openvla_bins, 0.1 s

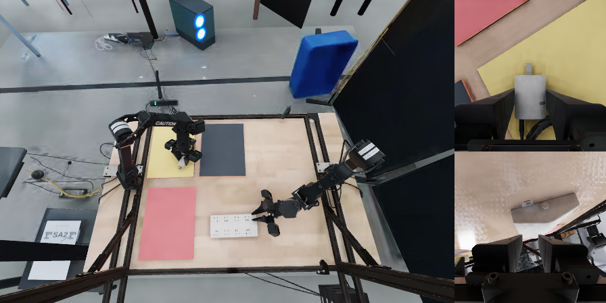R 118 280 841, -82 41 41, 5 75 -65, 21. L -220 52 974, -12 79 60, -87 -38 32, 36. Camera 929, 0 -42 -91

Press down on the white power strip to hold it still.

128 128 128 128 128 128 64 128 128 127 128 129 129 0
